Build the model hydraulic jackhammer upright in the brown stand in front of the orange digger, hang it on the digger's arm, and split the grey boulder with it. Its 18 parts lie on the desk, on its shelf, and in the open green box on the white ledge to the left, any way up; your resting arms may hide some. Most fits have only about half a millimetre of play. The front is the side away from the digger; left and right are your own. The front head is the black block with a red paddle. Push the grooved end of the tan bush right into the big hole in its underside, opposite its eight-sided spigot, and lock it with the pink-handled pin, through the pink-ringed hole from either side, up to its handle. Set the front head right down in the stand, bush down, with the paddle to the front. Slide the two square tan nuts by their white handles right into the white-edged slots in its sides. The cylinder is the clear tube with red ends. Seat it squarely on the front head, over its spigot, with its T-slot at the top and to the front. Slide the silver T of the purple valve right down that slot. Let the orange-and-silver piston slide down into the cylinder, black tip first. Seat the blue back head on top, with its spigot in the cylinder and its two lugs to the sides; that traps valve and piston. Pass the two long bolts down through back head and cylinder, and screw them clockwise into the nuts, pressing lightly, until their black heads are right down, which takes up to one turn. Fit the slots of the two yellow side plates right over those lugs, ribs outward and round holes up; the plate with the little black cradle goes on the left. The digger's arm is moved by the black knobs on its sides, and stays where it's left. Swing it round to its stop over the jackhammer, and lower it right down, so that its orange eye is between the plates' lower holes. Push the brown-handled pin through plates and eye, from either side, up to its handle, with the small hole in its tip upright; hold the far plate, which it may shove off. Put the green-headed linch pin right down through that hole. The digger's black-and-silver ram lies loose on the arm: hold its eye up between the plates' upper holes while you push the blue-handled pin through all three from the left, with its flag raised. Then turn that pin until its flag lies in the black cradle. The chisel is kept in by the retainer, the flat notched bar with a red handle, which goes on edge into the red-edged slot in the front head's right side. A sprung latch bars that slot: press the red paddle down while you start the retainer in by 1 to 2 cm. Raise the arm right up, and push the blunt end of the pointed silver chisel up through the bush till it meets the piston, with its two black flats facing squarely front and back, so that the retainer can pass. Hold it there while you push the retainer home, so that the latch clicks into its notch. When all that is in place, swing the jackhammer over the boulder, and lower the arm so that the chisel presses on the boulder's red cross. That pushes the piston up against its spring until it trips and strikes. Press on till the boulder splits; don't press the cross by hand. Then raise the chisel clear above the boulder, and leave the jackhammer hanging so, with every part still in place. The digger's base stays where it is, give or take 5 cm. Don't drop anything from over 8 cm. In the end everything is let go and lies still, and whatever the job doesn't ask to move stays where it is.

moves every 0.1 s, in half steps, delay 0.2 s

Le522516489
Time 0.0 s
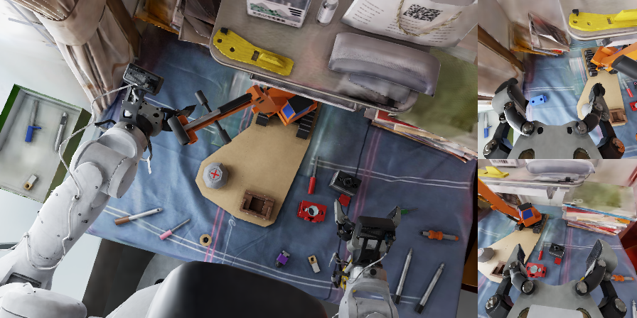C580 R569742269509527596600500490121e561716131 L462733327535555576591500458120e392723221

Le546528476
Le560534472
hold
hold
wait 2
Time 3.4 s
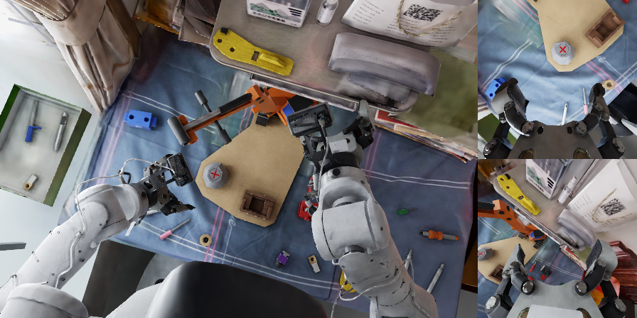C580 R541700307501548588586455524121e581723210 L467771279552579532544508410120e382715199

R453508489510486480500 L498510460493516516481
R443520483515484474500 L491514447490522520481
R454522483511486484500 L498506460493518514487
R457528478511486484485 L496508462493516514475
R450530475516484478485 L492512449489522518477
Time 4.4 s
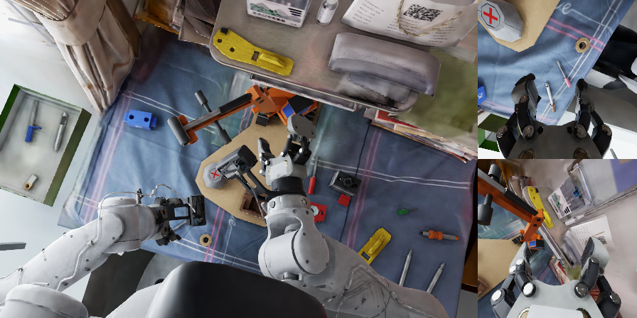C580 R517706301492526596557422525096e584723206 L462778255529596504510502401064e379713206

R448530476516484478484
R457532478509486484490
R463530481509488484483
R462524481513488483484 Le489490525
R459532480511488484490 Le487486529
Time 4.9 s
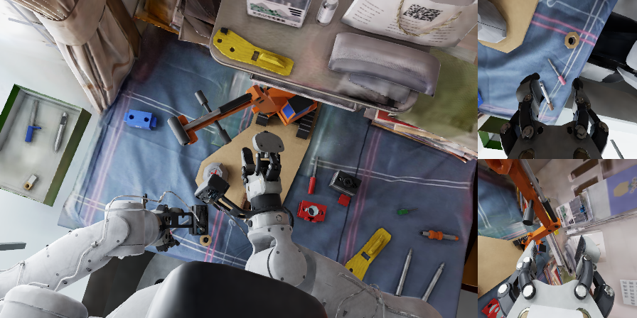C580 R506713295484517597542412522073e584725202 L462778252526597501505500400056e378712211

R477520488506494491500
R482518489504494491484
R480512490506494491484
R480514490506494491490 Le494492520
R482512493505494493500 Le490488522
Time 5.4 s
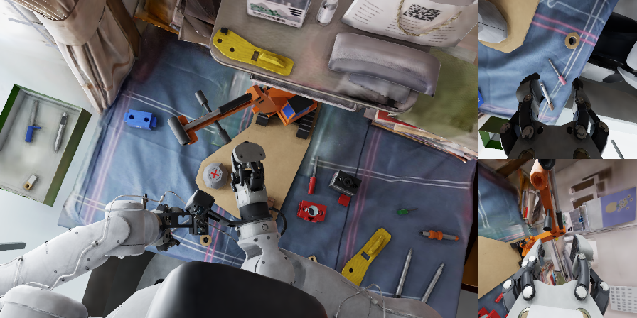C580 R499717292479511597531406517051e584725201 L462778252526597501505500400056e376711214

R484510493503496495500
R489508494505496495500
R486508493505496495500
R489510494503496495500
R489506496 Le494490520
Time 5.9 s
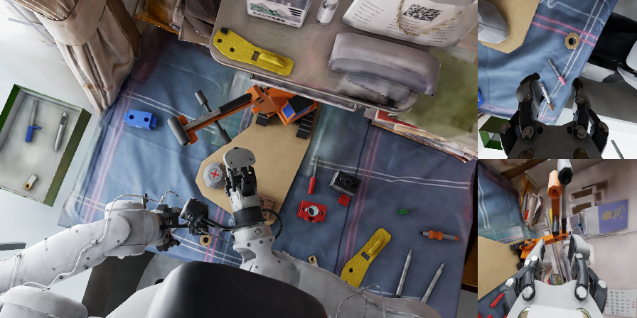C580 R496720290475508597525404514045e584725201 L462778252526597501505500400056e375709217

R494502499 Le494490520
R498500498
hold
hold
R497500515
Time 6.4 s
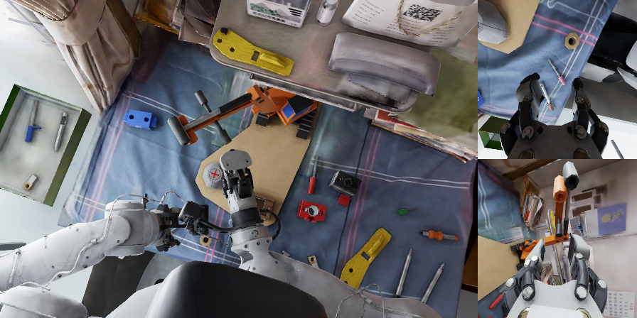C580 R494721289474508596523404514045e583725201 L462778252526597501505500400056e374708219

R493500528500498502500
R493498534
R498498521
R497498517498500502500
R497498517
R498496519
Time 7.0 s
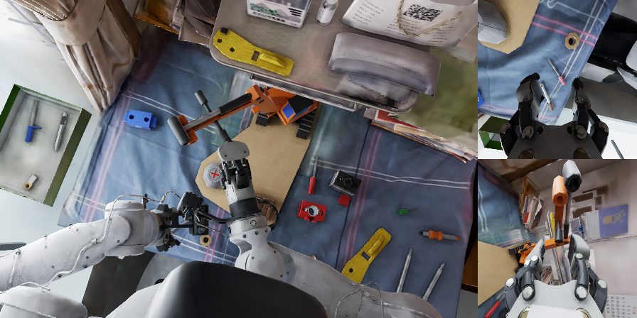C580 R493721294473508596524404514045e582725204 L462778252526597501505500400056e374708219

R497498517
R497500517498498502500
R497500517
R499498515
R500498508
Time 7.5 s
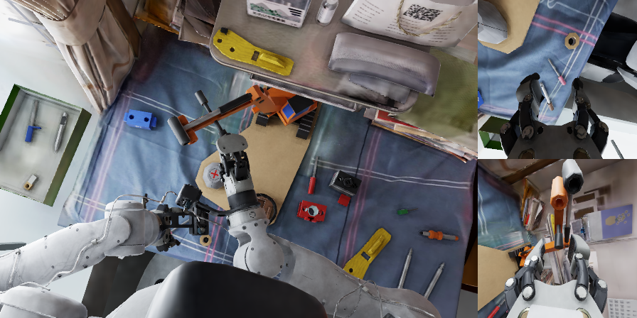C580 R492721298472508596525404516045e581725206 L462778252526597501505500400056e374708219

R501498504
hold
hold
R500498502500500500460
R500500502500500500460
R500500500500500500468
